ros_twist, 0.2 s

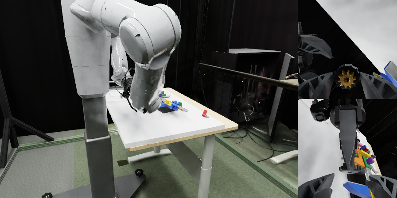R 234 -32 117, 33 89 -31, 71 -2 70, 47. L 242 11 109, 31 -90 -31, 64 44 -64, 33. Camera -75 -883 422, 33 89 -32, 94 -35 0

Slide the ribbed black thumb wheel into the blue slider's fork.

right_twist: {linear: {x: 0.022, y: 0.079, z: -0.029}, angular: {x: 0.02, y: 0.05, z: -0.04}}
right_gripper: {position: 0.047}
left_twist: {linear: {x: 0.000, y: 0.000, z: 0.000}, angular: {x: 0.00, y: 0.00, z: 0.00}}
left_gripper: {position: 0.000}
